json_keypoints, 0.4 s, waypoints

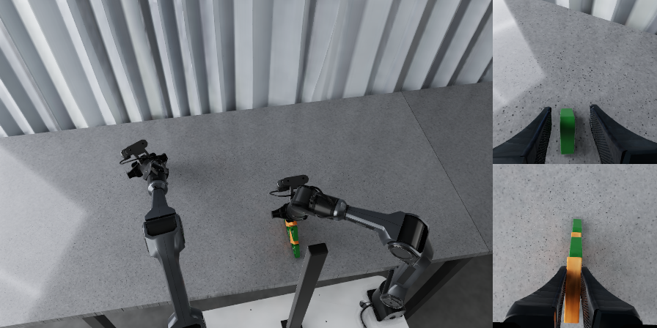R 266 -60 111, 35 0 -94, -1 -100 0, 14. L 615 383 45, 73 29 -62, 39 -92 3, 39. Camera -319 202 1206, 59 -12 -80, -21 -98 0
{"right": {"points": [223.9, -60.0, 223.8, 266.3, -43.7, 111.4, 265.9, -77.2, 111.4]}, "left": {"points": [528.0, 348.9, 119.4, 626.8, 356.2, 45.6, 603.8, 410.8, 43.9]}}

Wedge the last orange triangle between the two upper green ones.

{"right": {"points": [222.9, -60.8, 222.4, 264.3, -46.8, 109.6, 263.7, -76.5, 109.6]}, "left": {"points": [526.6, 351.0, 107.0, 623.2, 359.1, 30.1, 599.3, 414.5, 29.7]}}
